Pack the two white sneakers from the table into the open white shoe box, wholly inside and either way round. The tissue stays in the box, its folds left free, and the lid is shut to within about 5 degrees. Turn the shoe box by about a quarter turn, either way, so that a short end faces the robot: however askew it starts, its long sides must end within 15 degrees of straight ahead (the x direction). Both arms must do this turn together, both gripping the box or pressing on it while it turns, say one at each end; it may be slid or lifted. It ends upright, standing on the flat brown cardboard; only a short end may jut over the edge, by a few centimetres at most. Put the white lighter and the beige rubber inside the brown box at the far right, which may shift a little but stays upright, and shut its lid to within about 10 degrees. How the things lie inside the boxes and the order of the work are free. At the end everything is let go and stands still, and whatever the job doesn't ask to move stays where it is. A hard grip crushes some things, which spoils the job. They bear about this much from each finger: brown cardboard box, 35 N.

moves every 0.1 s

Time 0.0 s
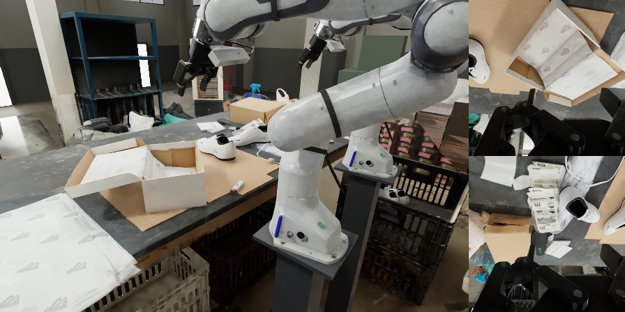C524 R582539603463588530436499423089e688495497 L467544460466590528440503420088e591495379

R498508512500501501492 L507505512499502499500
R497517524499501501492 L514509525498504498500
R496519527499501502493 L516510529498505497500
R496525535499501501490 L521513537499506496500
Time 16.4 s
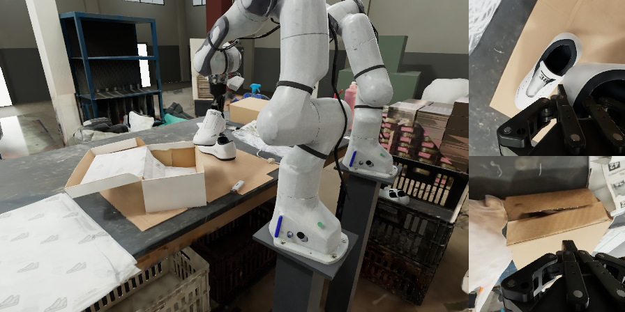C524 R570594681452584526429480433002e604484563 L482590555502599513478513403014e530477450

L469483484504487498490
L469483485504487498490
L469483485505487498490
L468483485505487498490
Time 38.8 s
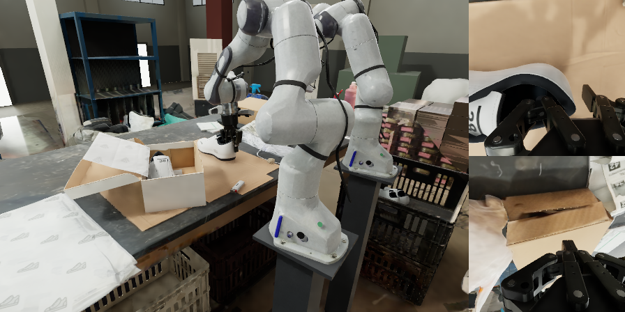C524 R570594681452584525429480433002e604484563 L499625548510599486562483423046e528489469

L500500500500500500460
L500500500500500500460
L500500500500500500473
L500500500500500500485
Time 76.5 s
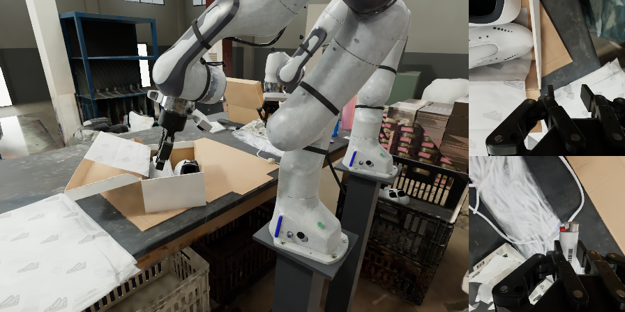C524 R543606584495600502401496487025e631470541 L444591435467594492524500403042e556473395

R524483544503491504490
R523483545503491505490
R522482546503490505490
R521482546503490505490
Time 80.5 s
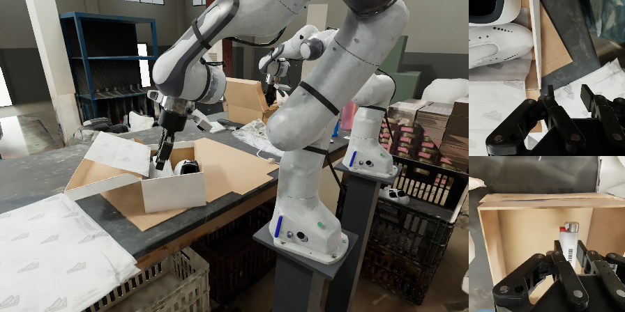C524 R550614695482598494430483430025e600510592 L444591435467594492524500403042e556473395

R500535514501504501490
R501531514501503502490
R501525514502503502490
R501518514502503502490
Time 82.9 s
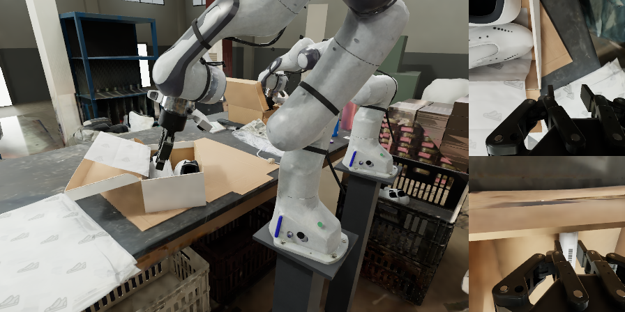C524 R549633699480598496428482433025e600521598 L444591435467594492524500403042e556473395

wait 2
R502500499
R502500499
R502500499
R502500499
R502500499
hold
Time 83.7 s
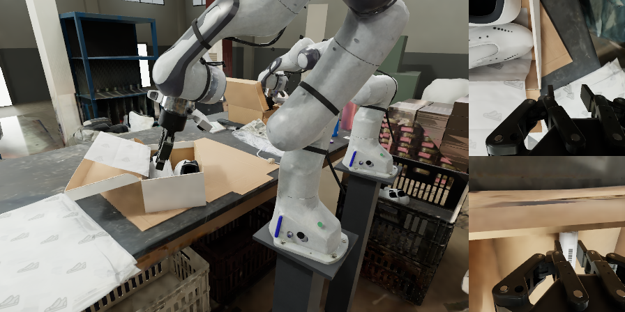C524 R549633699480598496429483432025e600521598 L444591435467594492524500403042e556473395

hold
hold
R501500499499500500521
R501500499499500500521
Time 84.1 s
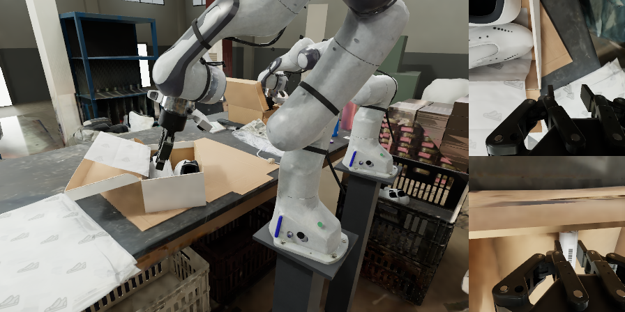C524 R549633698480598496429483432029e600521598 L444591435467594492524500403042e556473395

R501500499499500500521
R501500499499500500514
hold
hold
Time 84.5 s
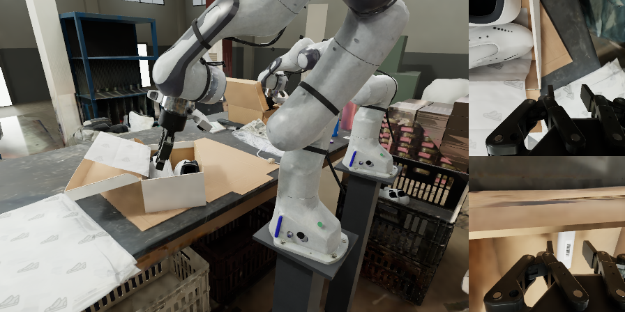C524 R549633699480598496429483432046e600521598 L444591435467594492524500403042e556473395

hold
hold
hold
hold
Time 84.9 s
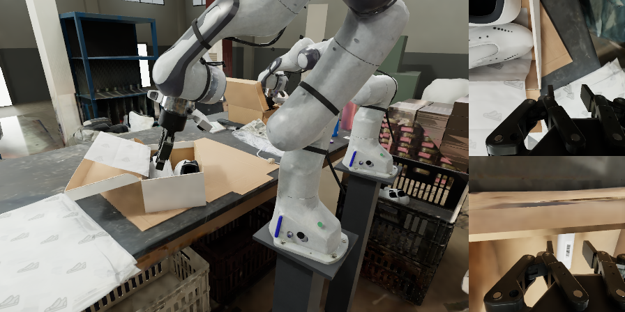C524 R549633698480598495429483432046e600521598 L444591435467594492524500403042e556473395

hold
hold
R501482501
R503465501
R505445500
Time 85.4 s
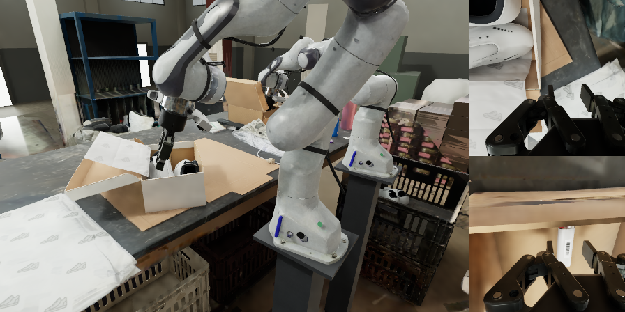C524 R549630699481598495429483432046e600519598 L444591435467594492524500403042e556473395

R506430498
R507422495
R508422492
R514430481
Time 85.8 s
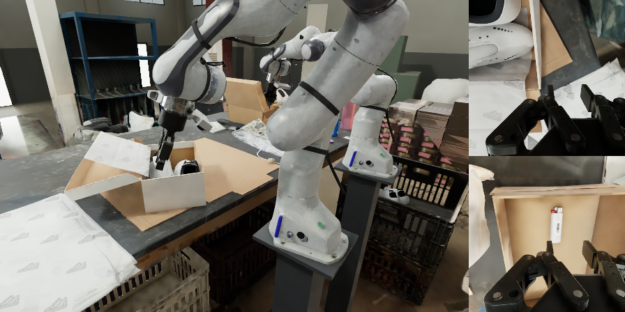C524 R551611700481598496429483432046e603511595 L444591435467594492524500403042e556473395

R521439471
R527460460
R530477451
R529490447
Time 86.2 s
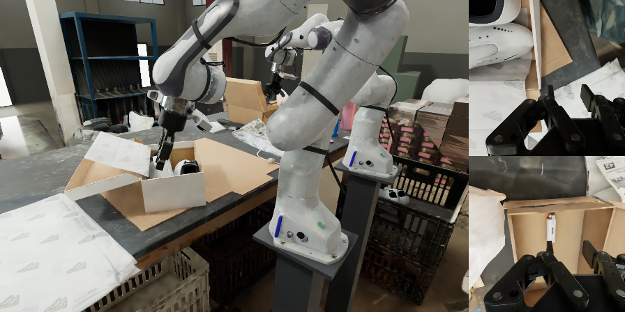C524 R558595693481598494428482433046e609498588 L444591435467594492524500403042e556473395

R528497446
R528499446502498501500
R527499447503497501500
R525498445504494501500
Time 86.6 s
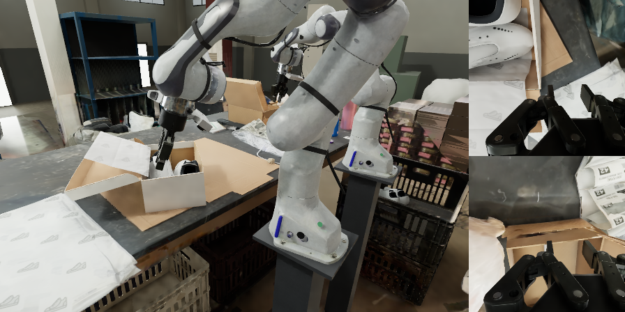C524 R566596681482598493427482434046e614488579 L444591435467594492524500403042e556473395

R522497444504492501500
R518497446504491501500
R513498445504488501500
R509499444505485501500
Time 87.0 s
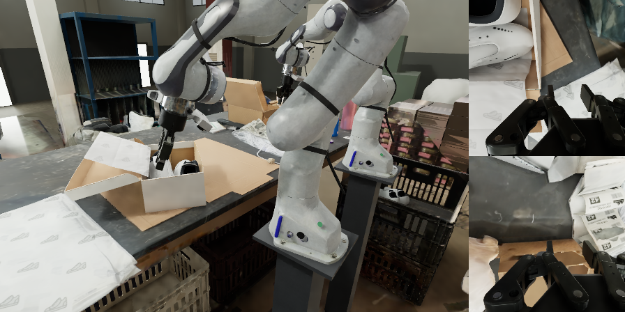C524 R572596667483598492432483429046e619481570 L444591435467594492524500403042e556473395

R505500448505484501500
R500501448505482501500
R496501448505479502500
R491502448506476502500
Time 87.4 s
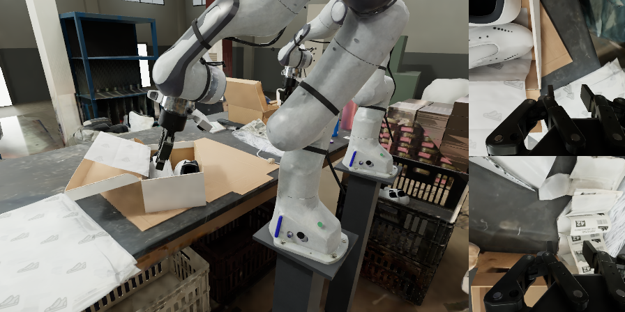C524 R573598654485598491444484419046e623476563 L444591435467594492524500403042e556473395

R488502447506474501500
R486502447507474501500
R485502447507473501500
R486502447507473502500
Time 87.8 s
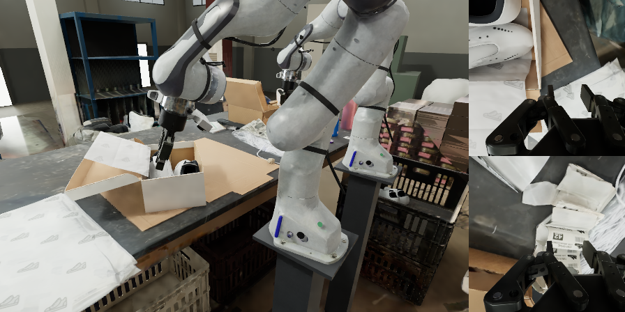C524 R569600639489599490465487407046e626474557 L444591435467594492524500403042e556473395

R487502448506473502500
R488502448506473502505
R488501449506473502505
R487501449506472502505
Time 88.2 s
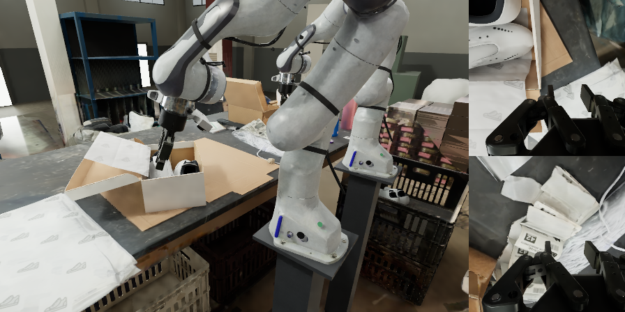C524 R565603625492599490489489401051e628472552 L444591435467594492524500403042e556473395

R487501449506472502500
R487501449506472502500
R487502449506473502500
R487502449506473502500
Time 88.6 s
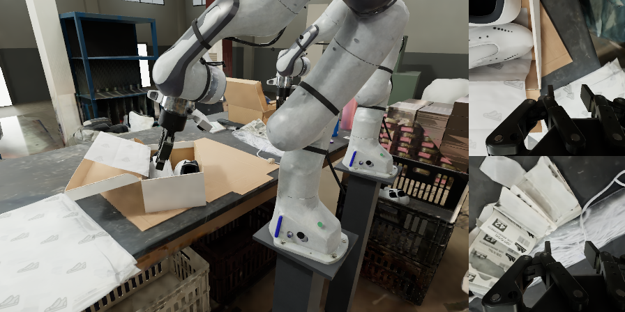C524 R561605611496599491514491401051e630471548 L444591435467594492524500403042e556473395

R487502450506472502500
R488502450506472502500
R488502451506472502500
R488501451506472503500
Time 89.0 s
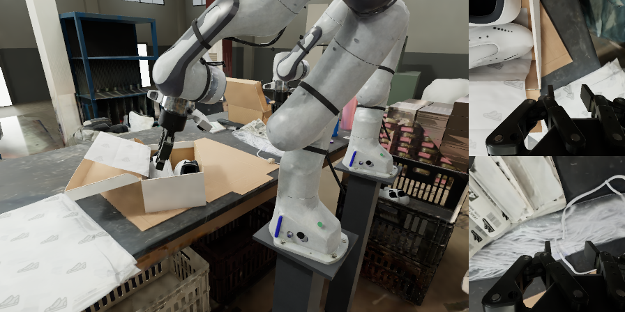C524 R557607597500600493538494408051e631470544 L444591435467594492524500403042e556473395

R488501451505472503500
R488501451505473503500
R488502451505474503500
R488503451505476503505
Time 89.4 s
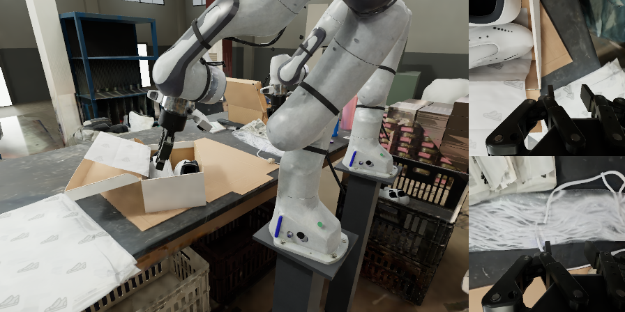C524 R553610583502600496559495420051e632470541 L444591435467594492524500403042e556473395

R488504451504478503505
R488504452504480503505
R488505453503483503500
R488506453503486503500
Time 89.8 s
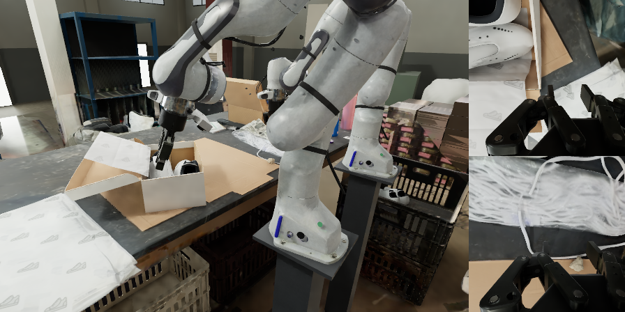C524 R550612568503600498572496431056e631470539 L444591435467594492524500403042e556473395

R488507454503488503500
R487509456503492503500
R488510460502495503500
R489511465501497503500
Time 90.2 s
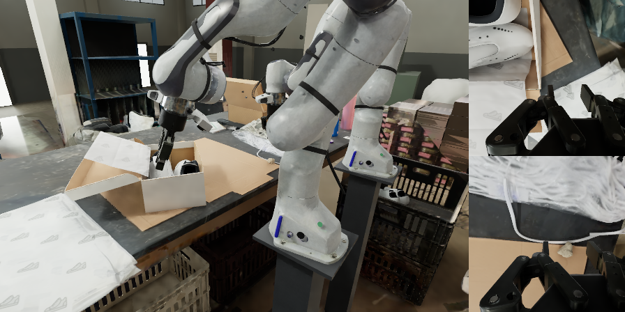C524 R547614556503600499577498437056e630470537 L444591435467594492524500403042e556473395

R490512471501498503500
R490512476
R492510483
R493509485
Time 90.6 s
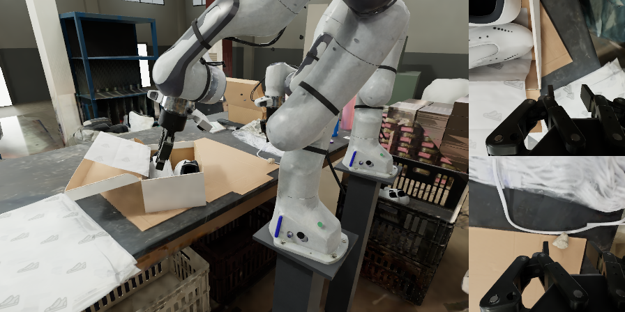C524 R546616550502600500578498437056e628470536 L444591435467594492524500403042e556473395

R493507487
R493507486
R492507486
R492507485
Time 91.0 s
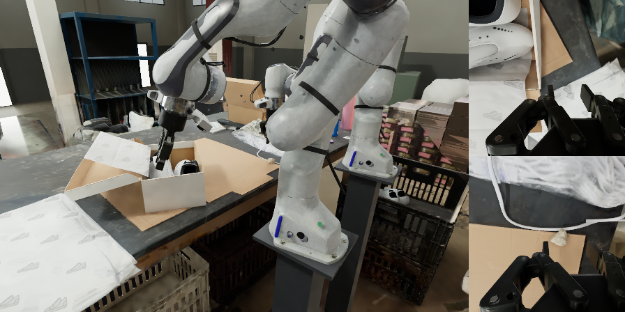C524 R545616547502600500578498437056e627470536 L444591435467594492524500403042e556473395

R492507486
R492506487
R493505490
R493504493
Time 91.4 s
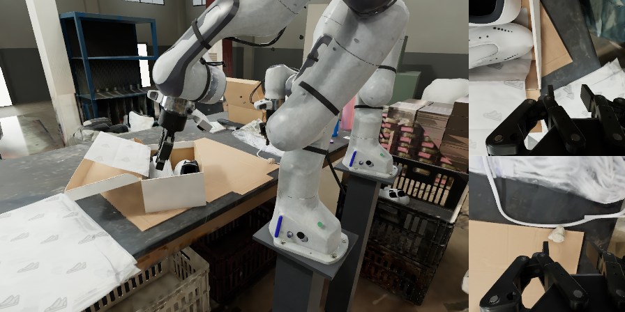C524 R545617545502600500578498437056e626471536 L444591435467594492524500403042e556473395

R493504494
R493504495
R493504495
R495504495
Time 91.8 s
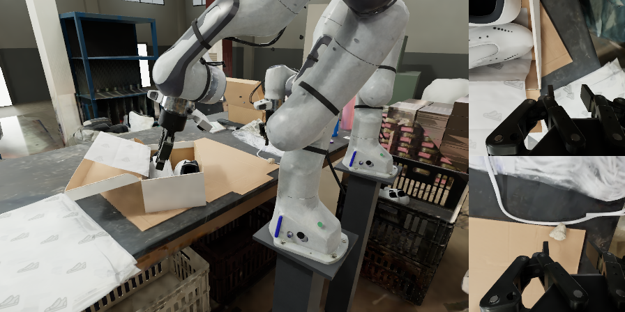C524 R544617544501600500578499437056e626471536 L444591435467594492524500403042e556473395

R497503497
R499501499
hold
hold
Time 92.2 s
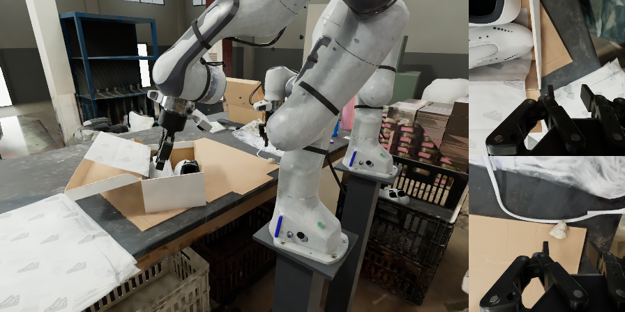C524 R543618543500600500578500438056e624471536 L444591435467594492524500403042e556473395

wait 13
R500507502
R499516504
R499526505
R499535504
R501534502
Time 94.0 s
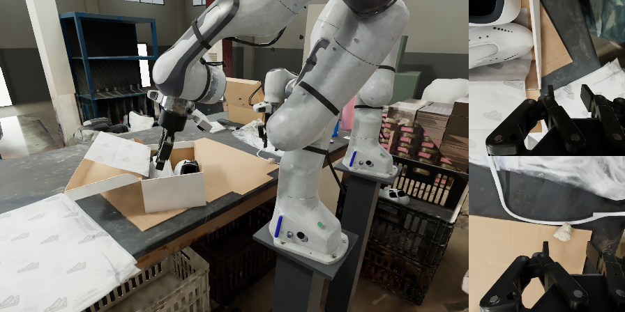C524 R542621545499600501579502438056e622472537 L444591435467594492524500403042e556473395

R501534501
R501531500
R500526501
R499523501
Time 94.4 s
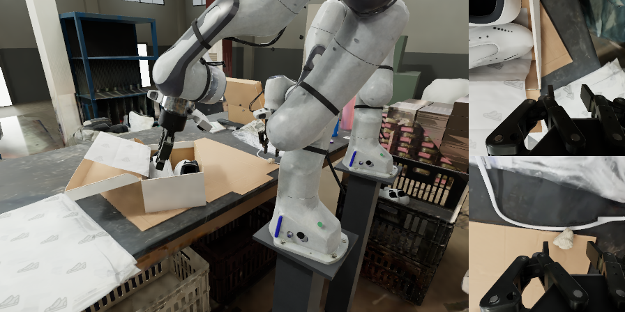C524 R543628545499600501579501438056e615474539 L444591435467594492524500403042e556473395

R498521501
R498520500
R498520500
R498520500
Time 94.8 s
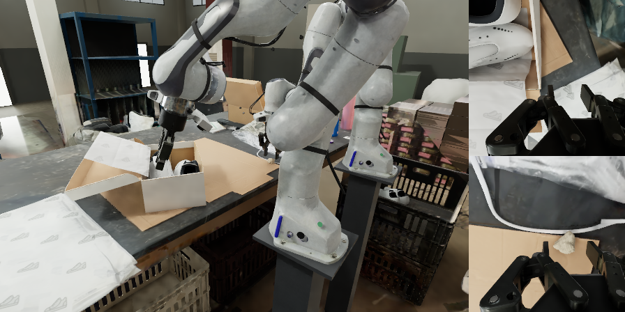C524 R543631545499600501579501438056e612475540 L444591435467594492524500403042e556473395

R498519500
R497516499
R497513499
R497511499
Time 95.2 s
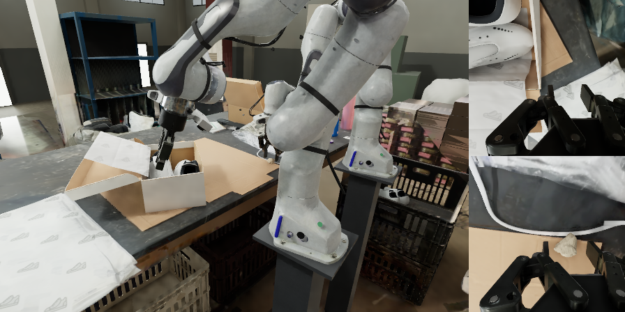C524 R543633545499600501578501438056e609476541 L444591435467594492524500403042e556473395

R498510499
R498510499
R499510499
R499509499
R499507500
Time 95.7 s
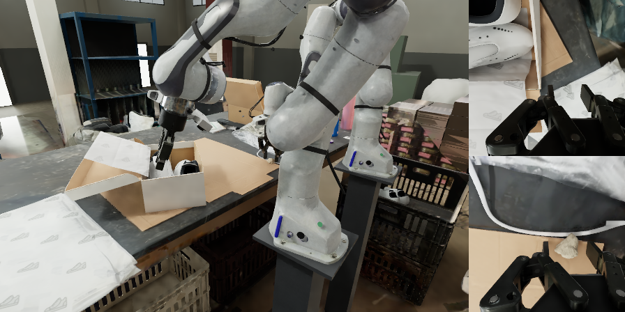C524 R543635545500600500578500438056e608477541 L444591435467594492524500403042e556473395

R499504500
hold
hold
R500497500
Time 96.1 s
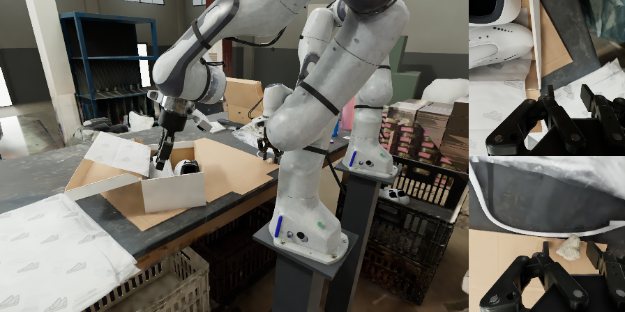C524 R542636545500600500578500438056e606478542 L444591435467594492524500403042e556473395

R501497500
R501498500
R501498500
R501498500
R501498500
R501498500
R501498500
R501498500
R501498500
R501498500
R501498500
R501498500
R501498500
R501498500500500500460
R501498500500500500460
R502498500500500500460
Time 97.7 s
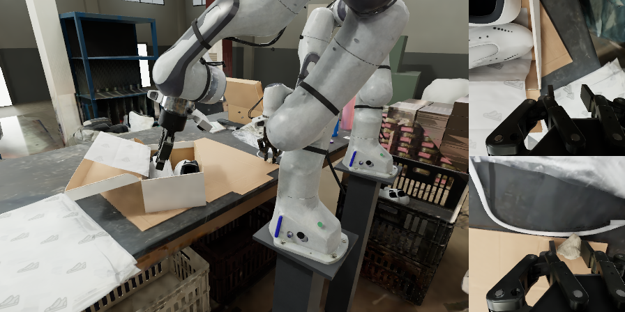C524 R542636545500600500578500438035e606477542 L444591435467594492524500403042e556473395

R502499500500500499461
R503500500500500499469
R503500499500500499471
R503500499500500499472
R503500500500500499472
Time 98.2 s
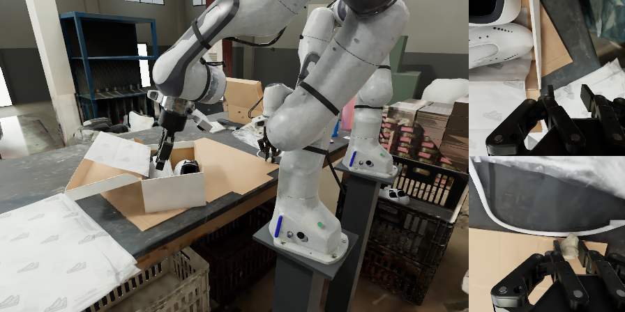C524 R542636545500600500578500438028e606477542 L444591435467594492524500403042e556473395

R502500500
hold
hold
hold
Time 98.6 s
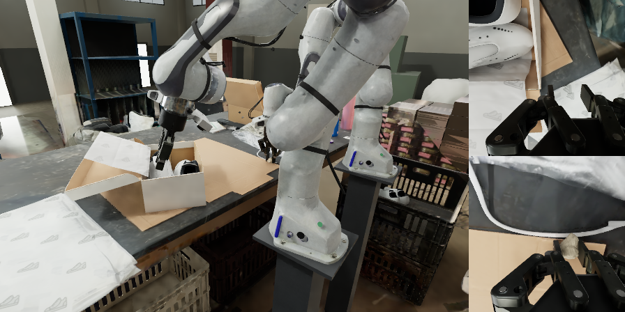C524 R543636545500600500578500438028e606477542 L444591435467594492524500403042e556473395

hold
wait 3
R503488511
R507475523
R511460537
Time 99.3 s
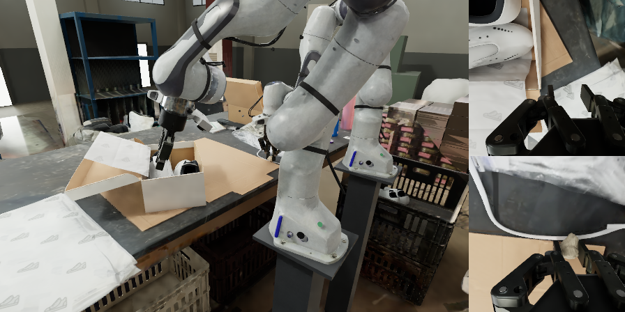C524 R543633548501600501578499437028e610476541 L444591435467594492524500403042e556473395

R514450546
R517444548
R518444547499500502490
R518450548498504503490
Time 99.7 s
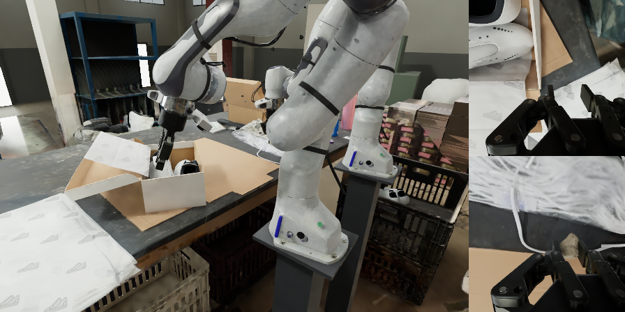C524 R547618564502600502577500436028e625471540 L444591435467594492524500403042e556473395

R518456549497508503490
R516468547496513503490
R513478543496515504490
R510486541496518504490
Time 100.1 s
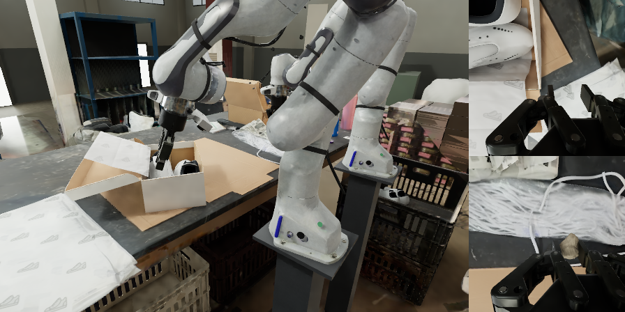C524 R554607579501600502568501426028e636469538 L444591435467594492524500403042e556473395

R508491541496520504490
R507493542495522504490
R505493544495524504490
R504492546496525504490
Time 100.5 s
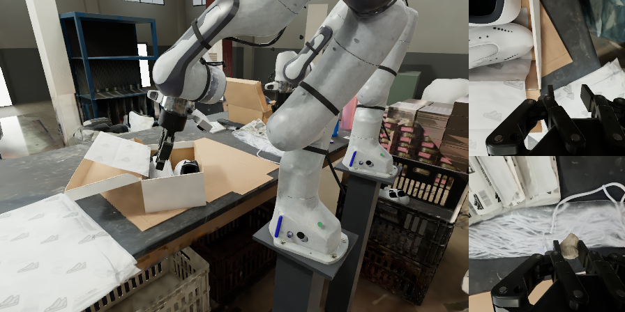C524 R559605592498600500550501414028e638469539 L444591435467594492524500403042e556473395

R503492547496526504490
R502493548496526504490
R502494549496526504490
R502496550496525504490
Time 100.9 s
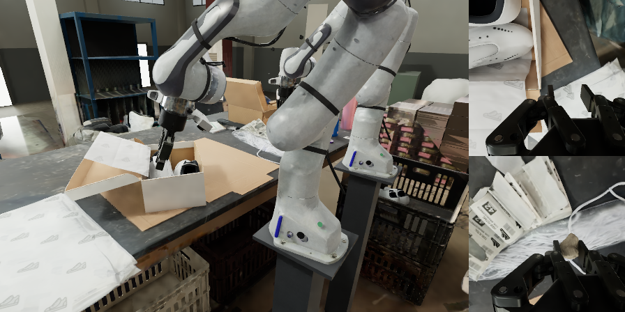C524 R563601605494600500527501404028e639469540 L444591435467594492524500403042e556473395

R502498551496525504490
R502501553495525503490
R501502554495526503490
R501503556495526503490
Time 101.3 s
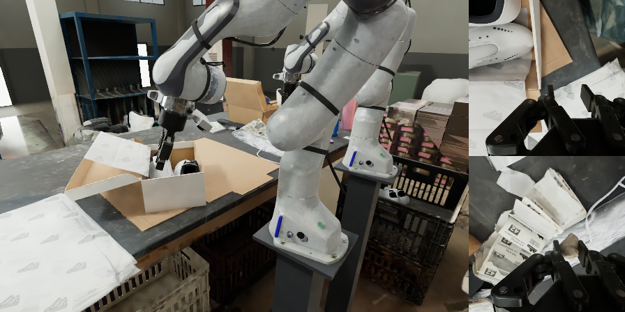C524 R567598617491600500502500400028e638470543 L444591435467594492524500403042e556473395

R501504557496526503490
R502504558496525502490
R502504558496525502490
R502503558496525503490
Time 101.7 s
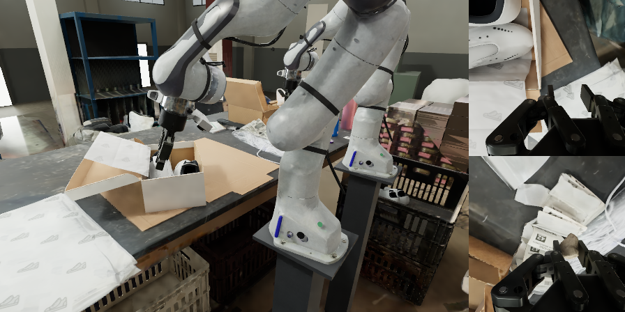C524 R570596629489599500480498402028e636470547 L444591435467594492524500403042e556473395

R502503559496525503490
R503504559496525503490
R504504560497525503490
R501505562497524502490
